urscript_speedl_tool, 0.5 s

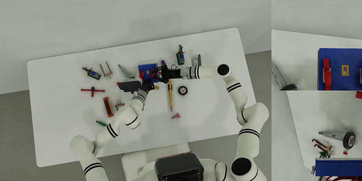R 84 1183 272, -88 47 7, 17 44 -88, 24. L 48 1209 237, 24 77 59, 95 -31 2, 22. Camera 1385, -1 99 16, 100 1 0

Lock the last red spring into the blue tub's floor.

speedl(in_tool([0.002, 0.000, -0.071, 0.00, 0.00, -0.01]), a=5) # right
rq_move(157) # right
speedl(in_tool([0.002, -0.002, -0.002, 0.00, 0.00, 0.00]), a=5) # left
rq_move(255) # left
